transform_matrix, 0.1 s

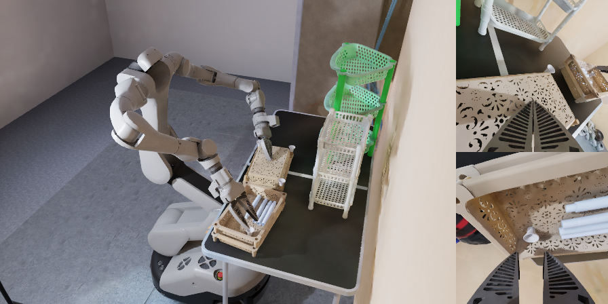R 565 -326 116, 67 -23 -71, 32 95 0, 48. L 502 188 65, 43 -67 -60, -36 -74 56, 0. Camera 886 -1462 1253, -28 77 -56, 94 34 0
right matrix: -0.674 0.318 0.667 0.565 0.224 0.948 -0.226 -0.326 -0.704 -0.003 -0.710 0.116; gripper: 0.048
left matrix: 0.826 -0.361 0.433 0.502 0.027 -0.742 -0.669 0.188 0.564 0.564 -0.603 0.065; gripper: 0.000

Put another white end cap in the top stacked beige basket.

right matrix: -0.675 0.315 0.668 0.567 0.220 0.949 -0.226 -0.323 -0.705 -0.006 -0.709 0.117; gripper: 0.049
left matrix: 0.833 -0.349 0.430 0.500 0.019 -0.759 -0.651 0.195 0.554 0.550 -0.626 0.055
